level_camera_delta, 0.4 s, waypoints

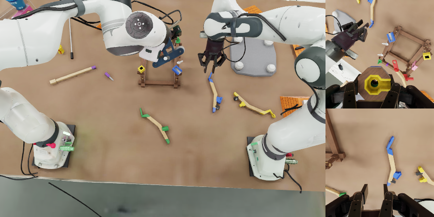R 248 1046 595, -4 89 -45, 100 5 1, 36. L 37 802 589, 26 84 48, -86 43 -29, 57. Camera 1205, 2 94 35, 100 -2 0

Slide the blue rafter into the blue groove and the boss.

R545568484522476496501 L528584517459475510460
